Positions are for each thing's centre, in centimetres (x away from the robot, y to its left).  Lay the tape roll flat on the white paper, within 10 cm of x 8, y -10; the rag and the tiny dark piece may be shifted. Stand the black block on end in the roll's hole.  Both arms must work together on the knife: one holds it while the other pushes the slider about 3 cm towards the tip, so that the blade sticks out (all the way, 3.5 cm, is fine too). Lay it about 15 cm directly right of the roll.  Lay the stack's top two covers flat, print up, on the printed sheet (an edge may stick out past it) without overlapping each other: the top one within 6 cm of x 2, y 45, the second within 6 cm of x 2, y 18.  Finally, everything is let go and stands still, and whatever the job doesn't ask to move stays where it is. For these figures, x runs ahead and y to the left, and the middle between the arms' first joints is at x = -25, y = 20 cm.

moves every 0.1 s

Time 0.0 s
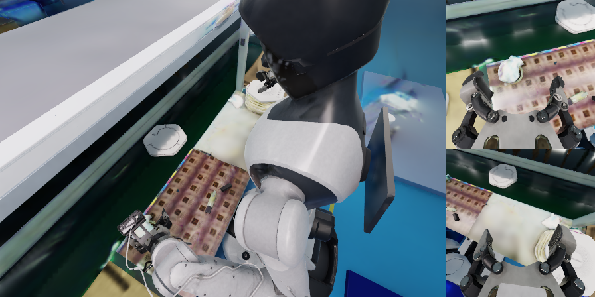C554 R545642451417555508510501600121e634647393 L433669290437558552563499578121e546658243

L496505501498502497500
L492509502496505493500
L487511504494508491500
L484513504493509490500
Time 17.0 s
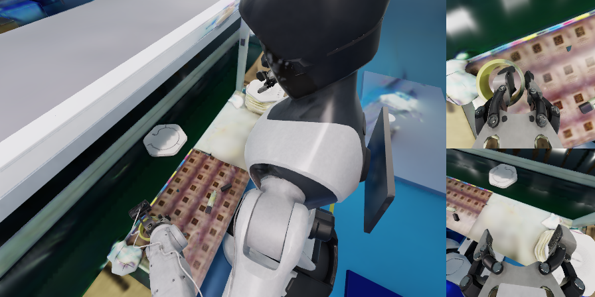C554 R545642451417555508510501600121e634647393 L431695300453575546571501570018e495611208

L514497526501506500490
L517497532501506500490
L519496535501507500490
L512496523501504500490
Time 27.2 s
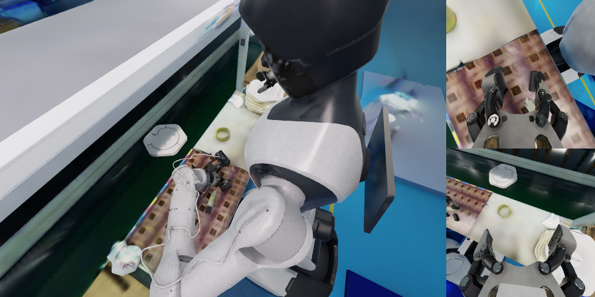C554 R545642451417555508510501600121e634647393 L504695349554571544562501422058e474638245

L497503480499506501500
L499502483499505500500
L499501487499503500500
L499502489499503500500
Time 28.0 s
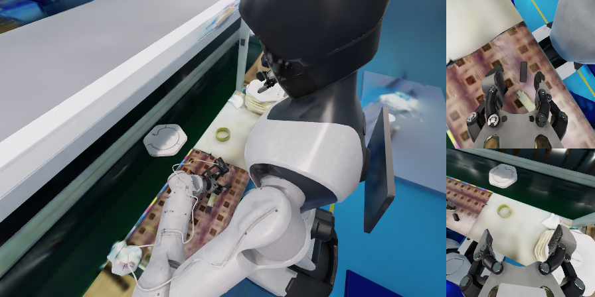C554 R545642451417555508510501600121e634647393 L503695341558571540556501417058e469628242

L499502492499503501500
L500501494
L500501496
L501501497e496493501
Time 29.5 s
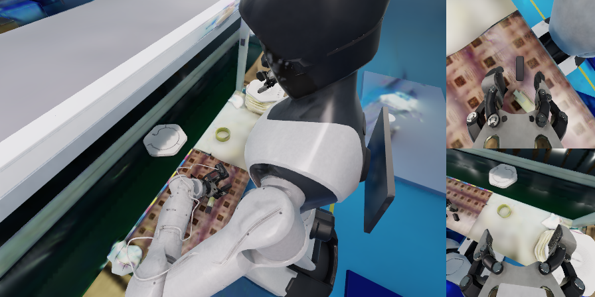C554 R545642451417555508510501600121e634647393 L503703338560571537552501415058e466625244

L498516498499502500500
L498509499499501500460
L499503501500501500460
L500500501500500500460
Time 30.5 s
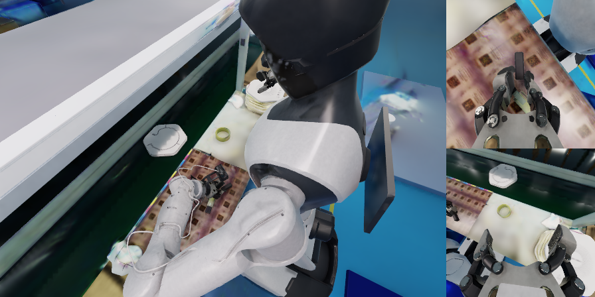C554 R545642451417555508510501600121e634647393 L503705338560571536551500414018e465624247

L499480500e491479500
L498471501e489473499
L497476500
L499484499
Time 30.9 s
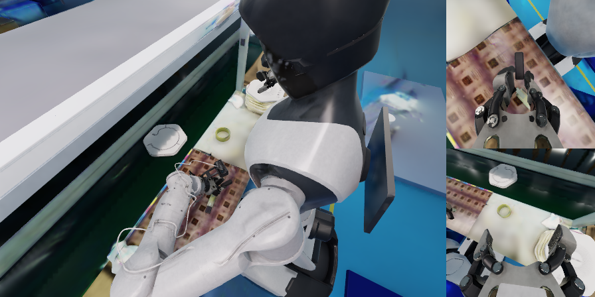C554 R545642451417555508510501600121e634647393 L503696338560571536551501414018e462617246

L500493499
L500497500e497493502
Le497494502
hold
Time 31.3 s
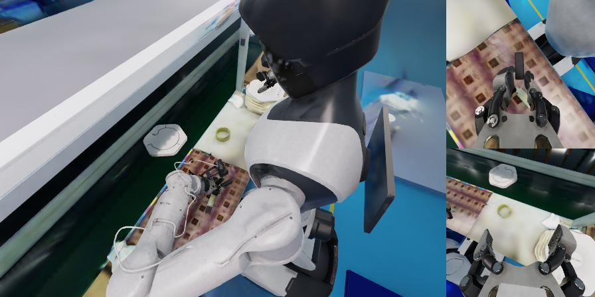C554 R545642451417555508510501600121e634647393 L502695338560572536551501414018e462615246

hold
hold
L500498507503504504490
L499497514505508507490
L499494522506510510490
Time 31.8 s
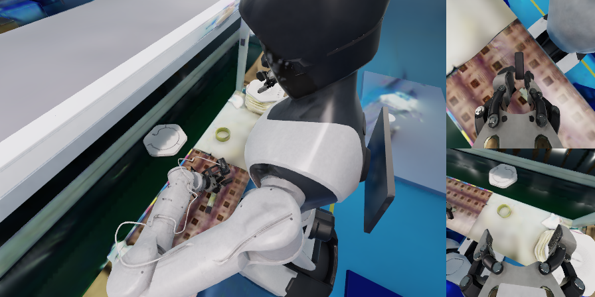C554 R545642451417555508510501600121e634647393 L503694340558573535546506411018e461615248

L498494524507512512490e488486528
L498493526508513513490e488482531
L497495523507513513490
L498495524507513513490
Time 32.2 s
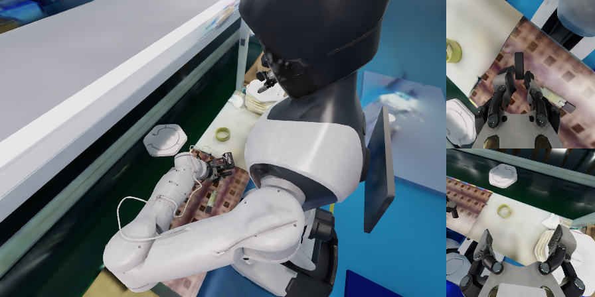C554 R545642451417555508510501600121e634647393 L502692351550580533524524406018e457610261

L498495525508513513490
L497493526508513513490e494480530
L497493525508512512490e495476531
L495495524507513513490
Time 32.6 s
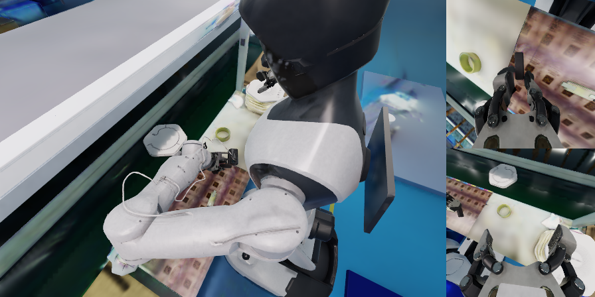C554 R545642451417555508510501600121e634647393 L502690360543584534505536407018e455605271

L496496524507512513490
L497495525507512513490
L497494524507513513490e502482528
L498495525508513513490e503480528
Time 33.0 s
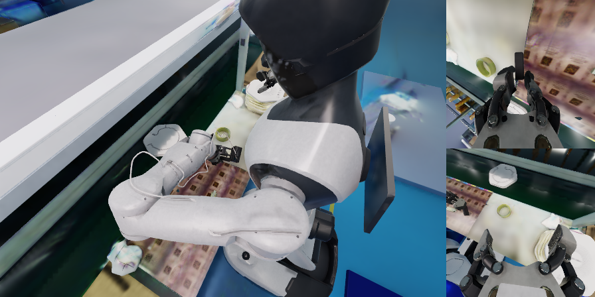C554 R545642451417555508510501600121e634647393 L501688371532587537477545414018e455600283

L496496524507512513490
L497497523507512513490
L497497524507513513490
L499498523507513513490
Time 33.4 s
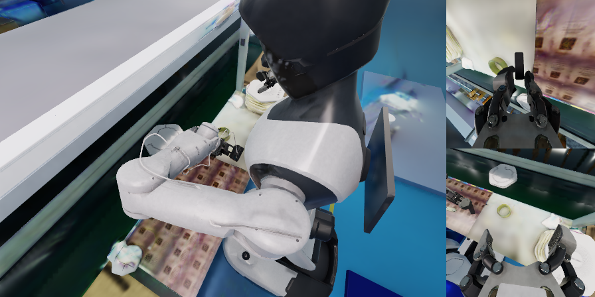C554 R545642451417555508510501600121e634647393 L501687381523588541454547425018e457595292

L498498524507512513490
L499499523507512513490
L499500523507512512490
L499501523507513512490
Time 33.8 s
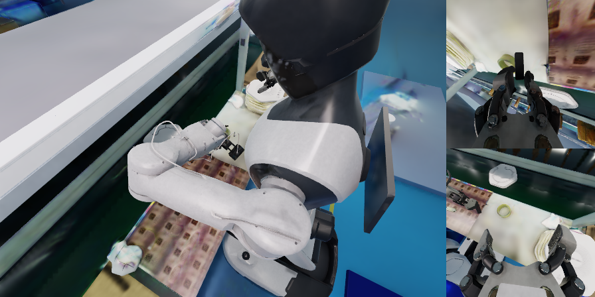C554 R545642451417555508510501600121e634647393 L501687389517587547436545438018e460592300

L499501523507513513490
L499501523507512513490
L499500523508512513490
L498500524508512513490
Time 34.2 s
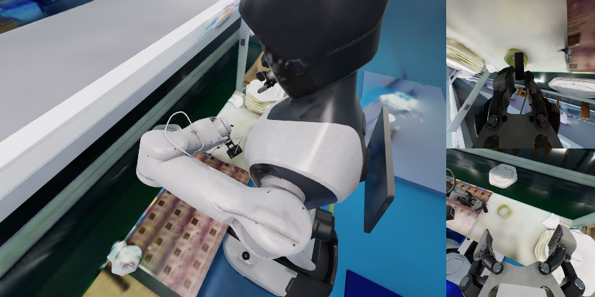C554 R545642451417555508510501600121e634647393 L501687400510583555416537459018e465590309

L499501523507512513490
L499501523507512513490
L499501524507513513490
L498501524507512513490
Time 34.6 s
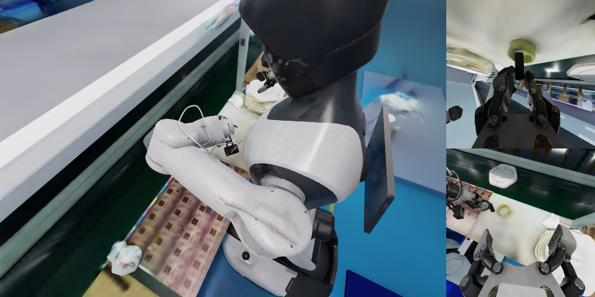C554 R545642451417555508510501600121e634647393 L502688410506578562405524479018e470589316

L498500524508512513490
L498500523508512513490e509507511
L498501523507512513490e508509510
L500510519505510510490
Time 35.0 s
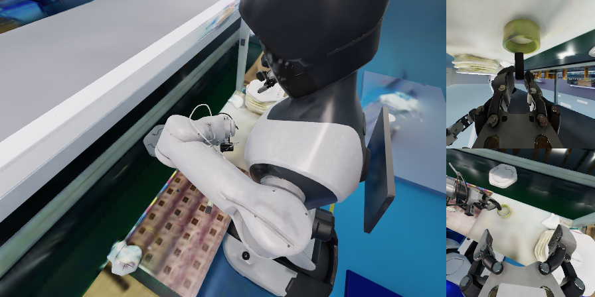C554 R545642451417555508510501600121e634647393 L501687419504572569400509497018e474591321

L500516515505508508490
L498522507503504505490
L498525501e500526500
L499524499e499526497
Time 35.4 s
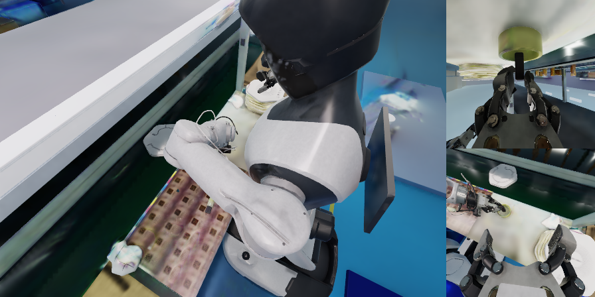C554 R545642451417555508510501600121e634647393 L502696423504570572400501505018e477598324

L499521499
L498511500499499500529
L499504500499500500529
L499500500500500500523
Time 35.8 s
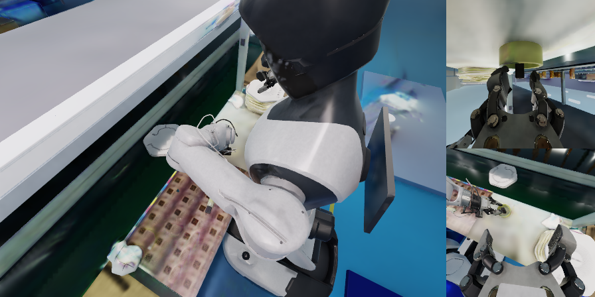C554 R545642451417555508510501600121e634647393 L502700423504570571400502504042e477603324

L499500500500500500505
hold
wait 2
L498494498
L498488497
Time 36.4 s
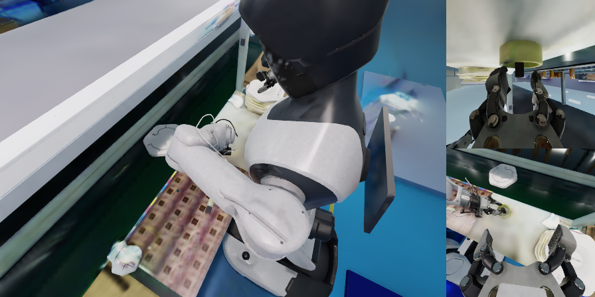C554 R545642451417555508510501600121e634647393 L501699422504570571400502504045e477601323

L499474496
L500465494
L500469496
L500478497e492489492
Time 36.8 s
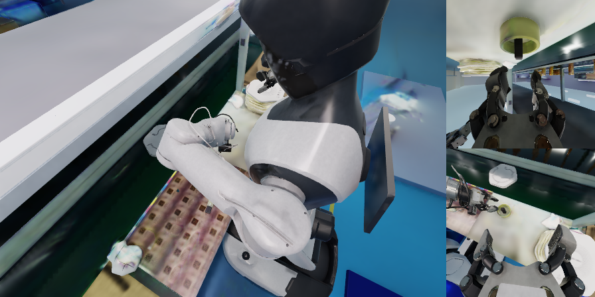C554 R545642451417555508510501600121e634647393 L501688420504570571400502504045e474594320

L500489499e495497494
L500496500
hold
hold
L498499492500499499500
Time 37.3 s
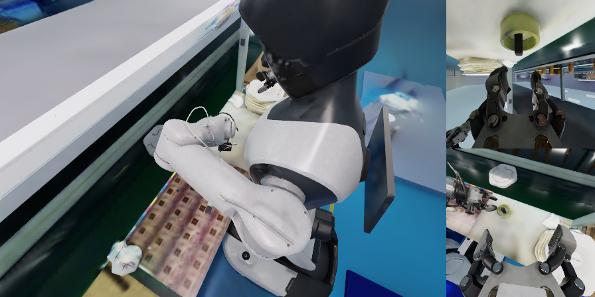C554 R545642451417555508510501600121e634647393 L501686419504570571400502504045e472593318

L497498484500498498500
L495496474499496496500
L495495467498495495500
L495495465498495495500
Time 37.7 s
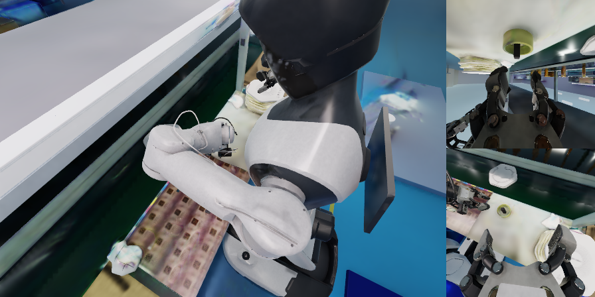C554 R545642451417555508510501600121e634647393 L499685408504572570400507497045e466591311

L495495465498495494500
L495496464498495494500
L494496464498495494500
L496498477499497496500
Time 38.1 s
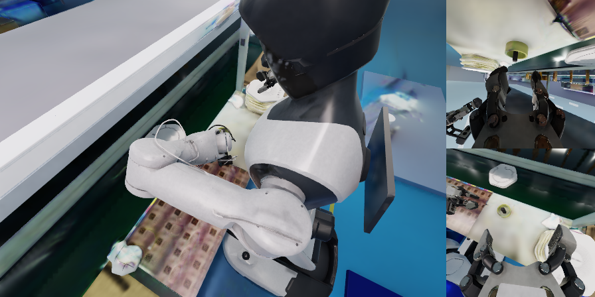C554 R545642451417555508510501600121e634647393 L497684395505573568402516491045e460589300

L495500476499496496500
L495500469498494494500
L494502462497493493500
L496501476498496496500
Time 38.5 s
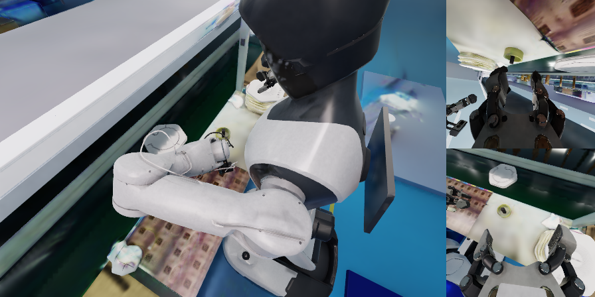C554 R545642451417555508510501600121e634647393 L495684383506574567404523483045e457589289

L496503476498495495493
L494503469497493493493
L494505462497492492495
L497504476498495495500
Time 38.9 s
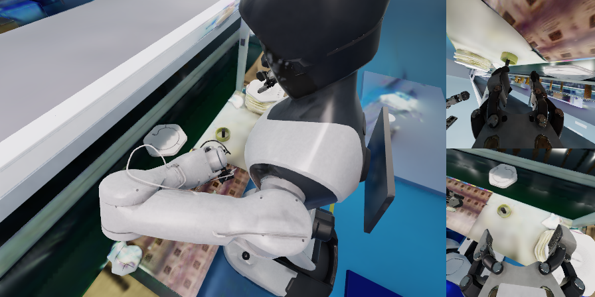C554 R545642451417555508510501600121e634647393 L493685372506576565408530473038e455589279

L497505476498495494493
L496506469497493492494
L494508463496491491500
L495508464496492491493
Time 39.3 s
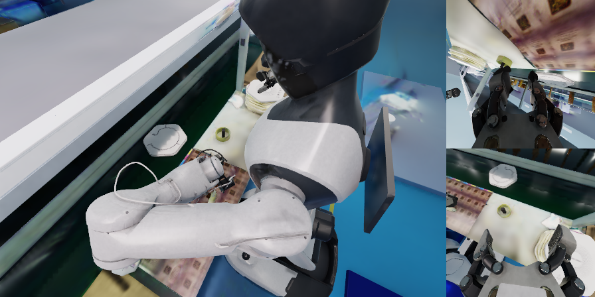C554 R545642451417555508510501600121e634647393 L491686361508577563414537465033e454589269

L495508463496491490493
L494508464497491491500e506505460
L494507464497492491493e508505459
L495508463496491490494
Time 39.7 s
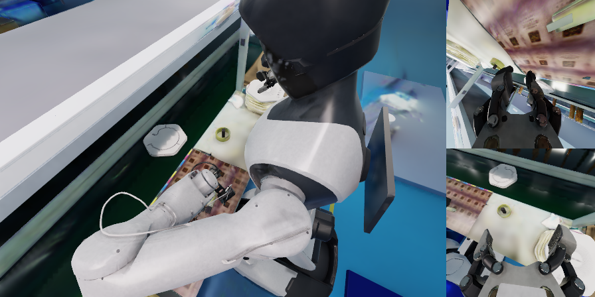C554 R545642451417555508510501600121e634647393 L489690345511579560426547452023e457590252

L495508464496491491500
L494507465497491492493
L494507465497491491493
L494507465497491491500
